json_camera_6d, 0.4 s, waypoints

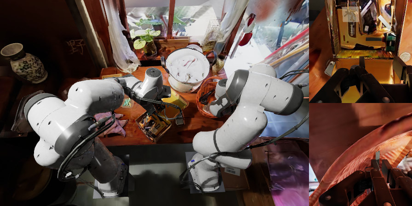R 466 57 1204, 23 49 84, -95 -8 31, 14. L 6 34 1050, 3 51 86, -69 -61 38, 54. Camera 1105, 0 -50 -87
{"right": {"position": [0.466, 0.057, 1.204], "rotation": [-0.217, 0.868, -0.446, -0.948, -0.078, 0.310], "gripper": 0.014}, "left": {"position": [0.006, 0.034, 1.050], "rotation": [-0.720, 0.609, -0.332, -0.693, -0.611, 0.382], "gripper": 0.054}}

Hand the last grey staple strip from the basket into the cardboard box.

{"right": {"position": [0.466, 0.058, 1.204], "rotation": [-0.217, 0.867, -0.448, -0.947, -0.076, 0.311], "gripper": 0.015}, "left": {"position": [-0.002, 0.027, 1.033], "rotation": [-0.707, 0.612, -0.354, -0.707, -0.611, 0.355], "gripper": 0.054}}
